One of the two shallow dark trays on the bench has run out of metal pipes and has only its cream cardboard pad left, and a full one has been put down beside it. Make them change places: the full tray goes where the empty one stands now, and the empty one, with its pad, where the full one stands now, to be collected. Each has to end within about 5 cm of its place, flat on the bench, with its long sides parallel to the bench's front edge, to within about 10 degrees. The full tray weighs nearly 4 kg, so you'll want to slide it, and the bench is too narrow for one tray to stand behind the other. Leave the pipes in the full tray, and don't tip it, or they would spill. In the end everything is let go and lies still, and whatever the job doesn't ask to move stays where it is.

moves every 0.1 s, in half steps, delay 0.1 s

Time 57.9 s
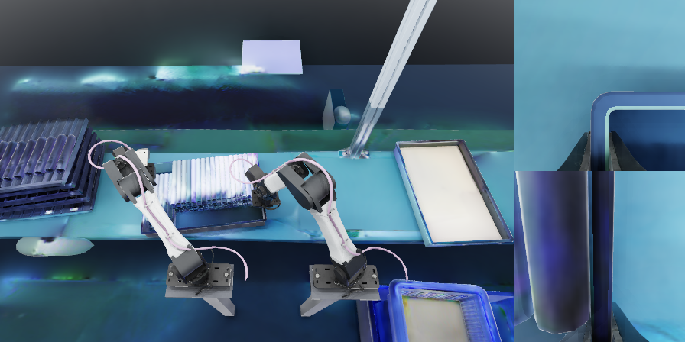C559 R503776378491598516599506514007 L379771416496586551599498511008

R490492518507500501493 L477478533516502512493
R491492516506500502493 L476480530515502513493
R492494515506500502493 L476480530514502512493
R492494512 L478480528514502512493
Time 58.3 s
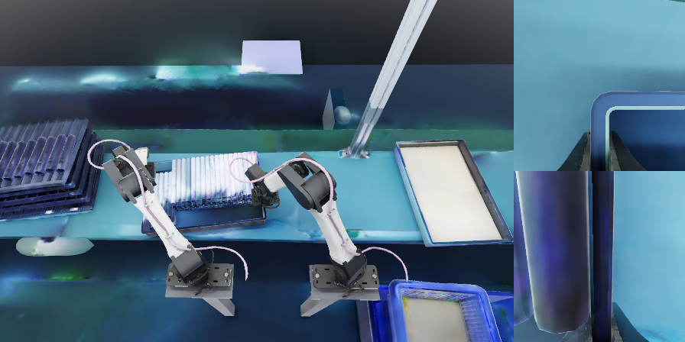C559 R503775379492598518599506514007 L379771416496585552599498511008

R494496510 L479482527512502513493
R493498508 L480484525512502513493
R495498506 L480486523511502512493
R496498505 L479488521511500512493
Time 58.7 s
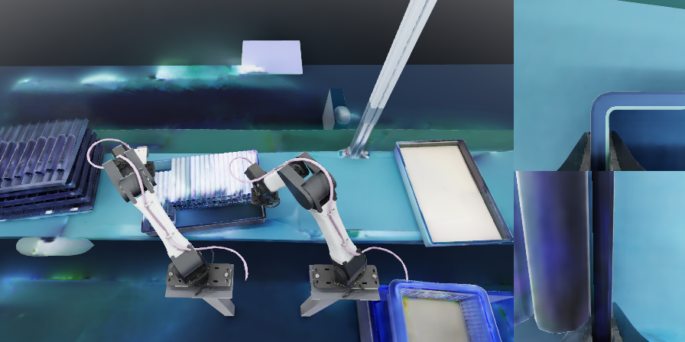C559 R502775380492598519599506514007 L379770417496585553599498511008

R496498505 L479488521511500512493
R496498505 L480488520511502512493
R496500502 L481490518511500512493
R496500502 L481490518511500512493
R508502499 L494492519509502511493
R521502497499502502493 L507494519509502511493
R534506492 L521496518508502509493
R543508487494502500493 L535500518506500508493
R556508482493502499493 L548504512506500505493
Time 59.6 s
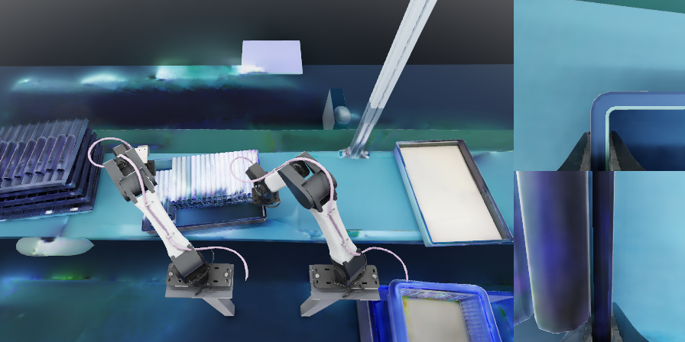C559 R504775381491598520599506513007 L381770419496584553599498510008

R559506478493500499493 L550504504506498505493
R558506474492502501493 L551500502506498505493
R556508472492502501493 L551494502505498507493
R556508472490502502493 L553488506505498507493
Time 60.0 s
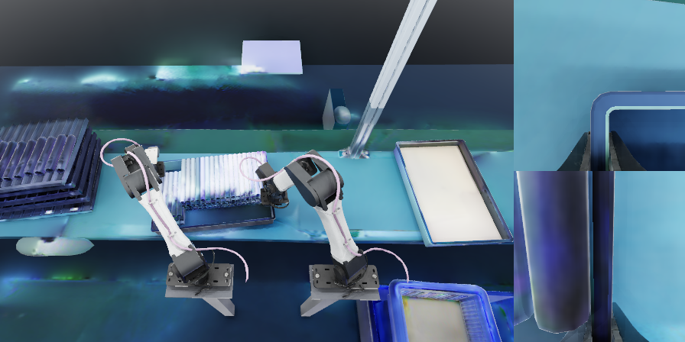C559 R513776380493598517599505512007 L390773419498586551600497509008

R558510474492502503493 L557486508506498505493
R565512469490504502493 L564490506506498505493
R569514464489504501493 L569496500505496504493
R572518457486504501493 L576504495
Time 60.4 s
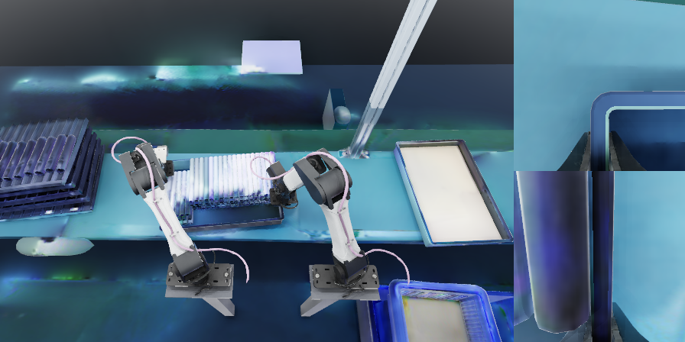C559 R521775379493598516599505511007 L399773420498586551600498508008

R575522451482504503493 L579508492500496503493
R576522447480504504493 L584512492499496502493
R576524444480506504493 L587512491499494502493
R576522444482506505493 L590508491499494502493
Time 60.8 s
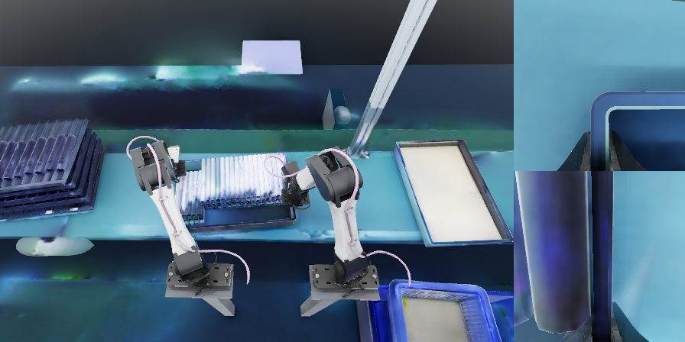C559 R534776378494599514599504509007 L412775420499587549600498507008

R573522441481506507493 L591506487499494502493
R570520442482506511493 L590504486500492500493
R566520440484506512493 L590506483500492500493
R563522438482506514493 L590506483500492500493
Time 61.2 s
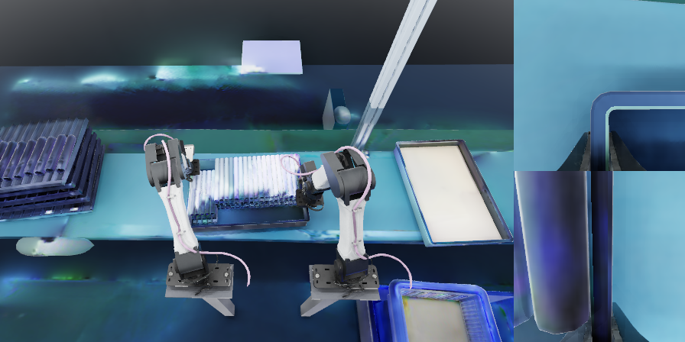C559 R547776377495599514600504507007 L427775422500588548600498504008

R558522437483506517493 L588510479500490500493
R553522437483506520493 L586510477499490502493
R547522435483506522493 L586510477497490500493
R542522433482506524493 L584508478497488500493
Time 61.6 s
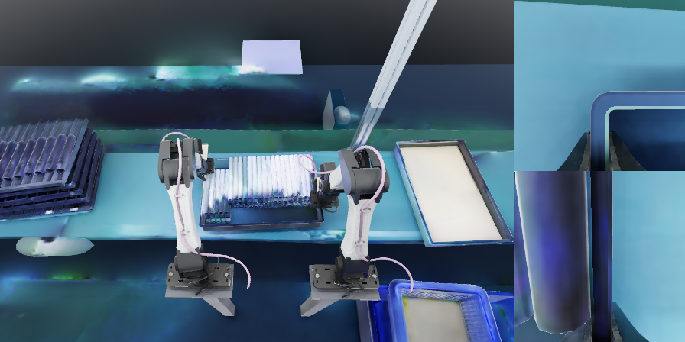C559 R561776376495599514600504505007 L442775423501587549600498502008

R537520437485506527493 L584508478499488502493
R531520437485506529493 L581506478500488500493
R526520437485508529493 L579506479498486499493
R520520438485508532493 L578506481497486500493
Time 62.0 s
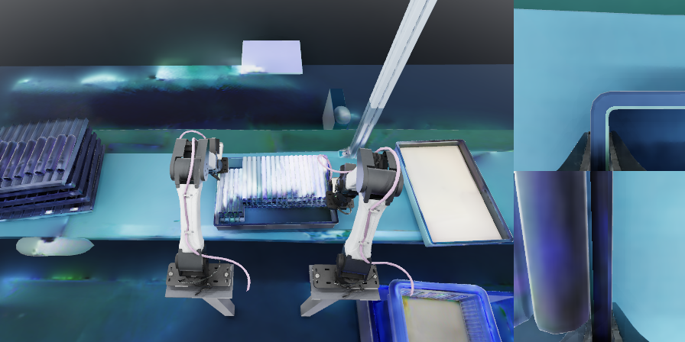C559 R576776375496599515600504503007 L457774424502587549600498501008

R519520439484508534493 L578506484497486500493
R519518445485508535493 L580506488499486502493
R518518452488508535493 L579508489497484503493
R518520458490506536493 L577512488499482504493
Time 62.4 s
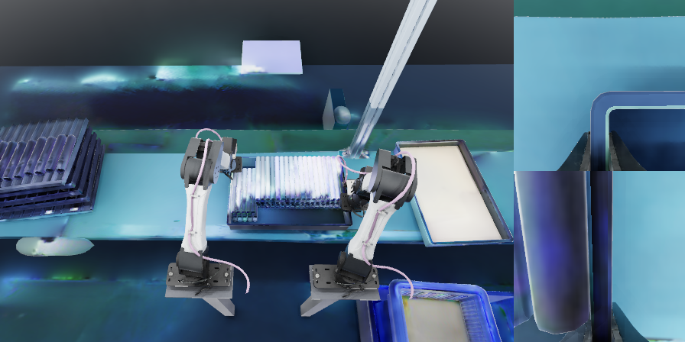C559 R589775372496599516600504500007 L471773425503587550600498498008

R517522462491506537493 L574518485496482505493
R516526464490504539493 L571528477495480506493
R515534462488504540493 L565538472493478508493
R512540462488504540493 L560550468491476508493
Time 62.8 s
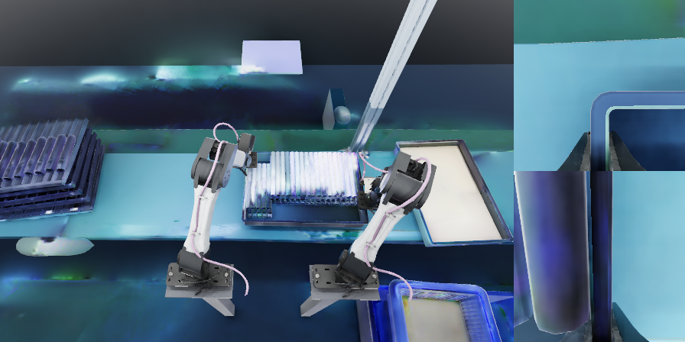C559 R604772374496598520600504499007 L487767428504584554600497496008

R507546461487504542493 L556560464488476511493
R505546461487504542493 L554562462488476511493
R503546466490504542493 L550560464489476512493
R504544471493504542493 L547554467491474513493
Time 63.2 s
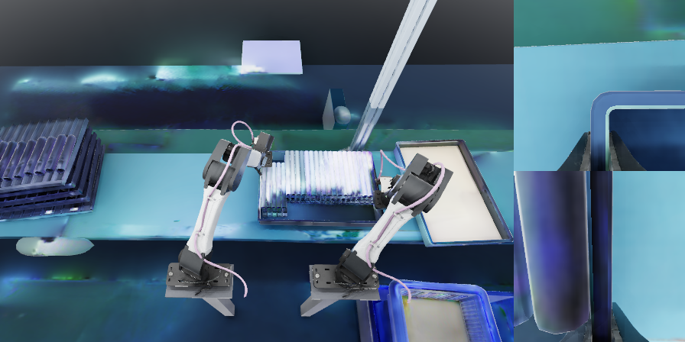C559 R619771374496598520600504499007 L502767428504584554600497496008

R504542480497504543493 L546550471492474515493
R505548486500504543493 L545554473495474514493
R501552490500504543493 L538558475497474516493
R474552490500504543493 L510560474497474516493
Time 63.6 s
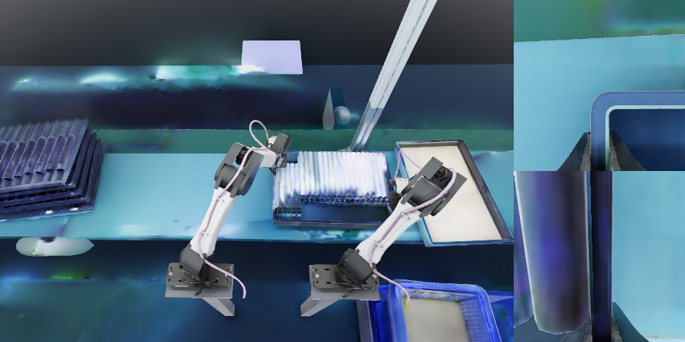C559 R634772373497598519600504498007 L517768428504585553600497496008

R442562478496504544493 L476574463490474520493
R414570470492504546493 L449582455486474522493
R402576470489504549493 L435588453483476525493
R402574470490504547493 L433590452483476525493
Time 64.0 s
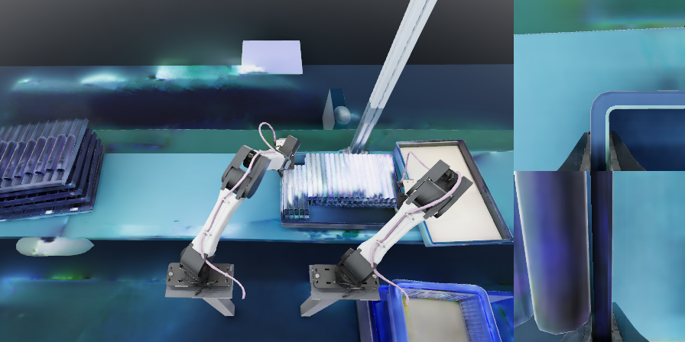C559 R640775371497598518600503498007 L523771426504585552600497496008

R405562475493504544493 L438580459486476522493
R411552480496504541493 L442574460487476521493
R415548481495504539493 L444570461490478520493
R417550483495504539493 L444570461489478522493
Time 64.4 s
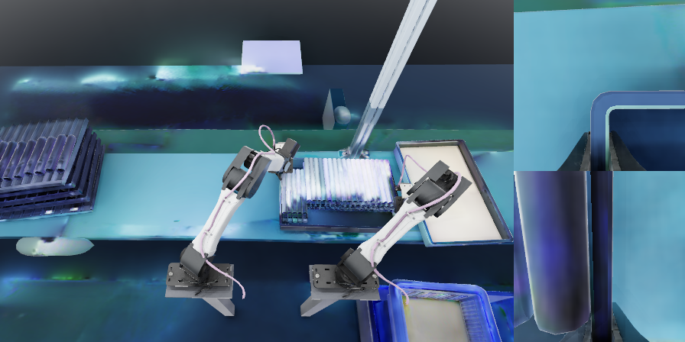C559 R638778369495599514600505498007 L522775424503587549600499496008

R416554480495504539493 L443576458487480521493
R418558478494504537493 L442580457486480522493
R419560477492504536493 L442582454486482522493
R419560477492504536493 L442580454485482524493
